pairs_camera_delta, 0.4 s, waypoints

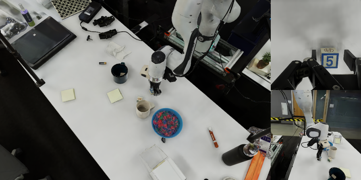R 115 3 1307, 1 47 89, 35 83 -44, 55. Camera 1188, 0 -46 -89

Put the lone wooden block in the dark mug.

rotation rx=+0.0 ry=+0.1 rz=+0.2 grip=-54
